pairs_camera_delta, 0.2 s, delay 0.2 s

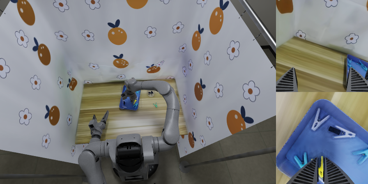R -58 91 1491, 1 48 88, -49 -76 42, 12. L -318 187 1308, -4 -61 79, 93 -31 -19, 119. Camera 1385, -1 -48 -88

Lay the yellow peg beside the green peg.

R: position x=-3 y=+1 z=+3 rotation rx=+0.0 ry=-0.4 rz=-0.5
